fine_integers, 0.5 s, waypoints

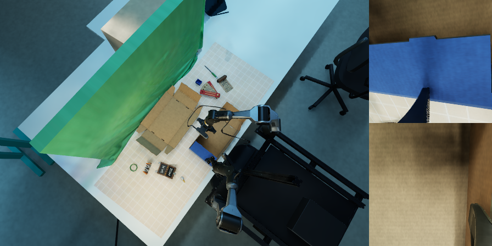R 340 -5 49, -2 22 -98, 100 1 -2, 2. L 163 152 61, 42 11 -90, -89 21 -39, 83. Camera 319 238 1218, 13 -16 -98, -78 -63 0
34003,-515,4879,-20929,-21032,-2119,237,16348,15247,6134,-17304,20955,-2584,8349

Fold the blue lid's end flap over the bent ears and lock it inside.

32996,-695,4082,-20801,-21020,-1548,0,16551,15231,5566,-12041,24193,-2035,8752
